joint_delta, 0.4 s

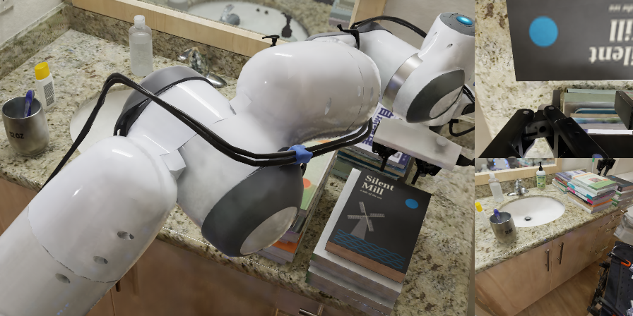R joints -68 44 15 -69 -8 117 -22, 651 415 121, 4 8 -100, -83 56 1, 60. Camera 210 -266 813, 13 72 -68, 99 -10 8

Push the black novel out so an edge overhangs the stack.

R470431503365512578487501
